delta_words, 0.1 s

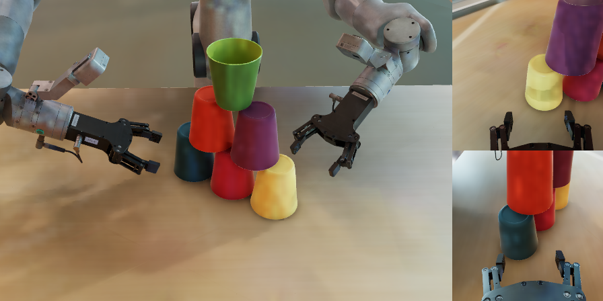R -124 497 596, 90 42 4, 5 -2 -100, 70. L 146 498 583, -63 42 -65, -72 0 70, 70. Camera 556, 0 64 77, 100 0 0

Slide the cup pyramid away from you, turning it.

R left 2 down 6 away 4 tipaway 1 ccw 2 tipleft 1 L left 6 down 6 away 4 cw 1
